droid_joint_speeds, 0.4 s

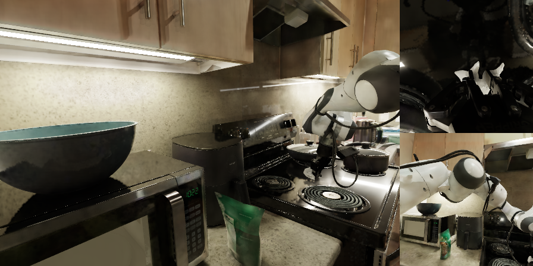R joints -26 51 -22 -78 41 135 -60, 603 -516 25, 29 -3 -96, 9 100 -1, 29. Camera 161 471 395, 81 -57 -15, -58 -81 -5

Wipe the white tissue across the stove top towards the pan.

[0.00, -0.01, 0.00, -0.01, 0.00, 0.00, -0.01, 0.21]
